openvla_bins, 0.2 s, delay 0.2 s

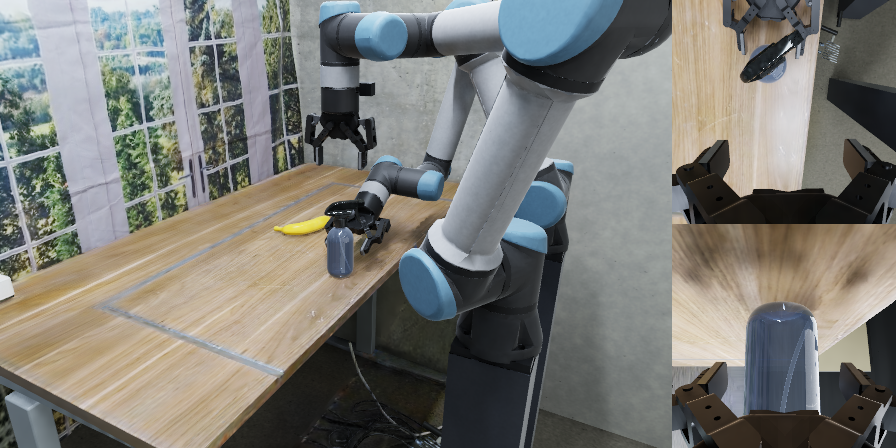R 22 56 1206, -41 72 -56, 88 16 -44, 85. L 9 -122 1041, 1 93 38, 92 14 -37, 85. Camera 541, 0 -93 -36

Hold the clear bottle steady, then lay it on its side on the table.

127 131 126 128 128 128 255 128 130 137 128 153 138 255
